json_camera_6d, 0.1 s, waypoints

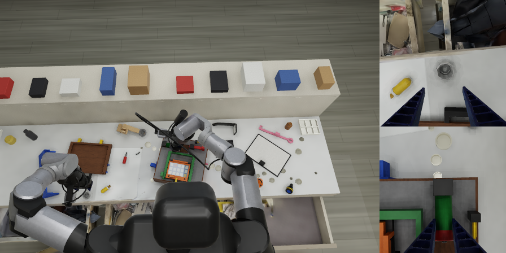R -87 92 1342, -37 33 87, 18 -89 41, 24. L -511 306 1257, -1 64 77, -100 -2 0, 55. Camera 1341, 1 -42 -91
{"right": {"position": [-0.087, 0.092, 1.342], "rotation": [-0.912, -0.308, -0.272, 0.180, -0.894, 0.411], "gripper": 0.024}, "left": {"position": [-0.511, 0.306, 1.257], "rotation": [-0.019, 0.770, -0.638, -1.000, -0.021, 0.004], "gripper": 0.055}}

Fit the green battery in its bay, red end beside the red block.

{"right": {"position": [-0.093, 0.093, 1.342], "rotation": [-0.882, -0.332, -0.335, 0.178, -0.893, 0.414], "gripper": 0.000}, "left": {"position": [-0.512, 0.305, 1.256], "rotation": [-0.019, 0.770, -0.638, -1.000, -0.021, 0.005], "gripper": 0.056}}
